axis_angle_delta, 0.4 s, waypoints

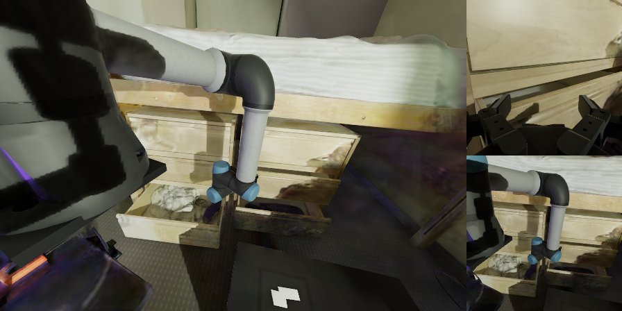R 655 -67 -677, 94 -35 -3, -35 -94 1, 85. Camera -62 -218 -172, 82 31 -48, 39 -92 7

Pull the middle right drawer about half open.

position: 2.4 -0.2 1.4; rotation: -0.13 0.69 0.71 19.5
